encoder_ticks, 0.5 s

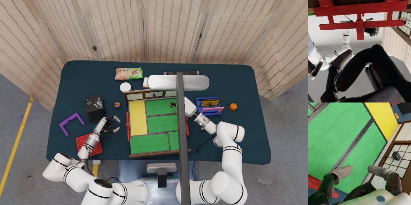R joints 64 -96 -33 -61 -64 93 11, 442 -96 149, 27 54 -80, 55 59 59, 29, tips 14 94 120, 4 123 151, -8 77 94, -25 82 77, -43 75 77. L joints -28 -90 12 -60 87 82 -66, 358 225 138, 1 -99 12, 100 2 7, 29, tips 19 94 118, 44 119 142, 34 76 79, 51 74 70, 61 80 51. Camera 15 45 1238, 40 -2 -92, -3 -100 1
2775,954,1678,1357,1320,3108,2172,29,14,94,120,4,123,151,-8,77,94,-25,82,77,-43,75,77,1726,1025,2189,1363,3034,2980,1292,29,19,94,118,44,119,142,34,76,79,51,74,70,61,80,51

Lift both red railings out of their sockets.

2692,1014,1685,1289,1300,3106,2468,36,14,95,119,4,122,150,-8,77,94,-25,82,77,-43,75,77,1734,967,2170,1376,3007,2957,1264,36,19,95,117,44,119,142,34,76,79,51,74,70,61,80,51
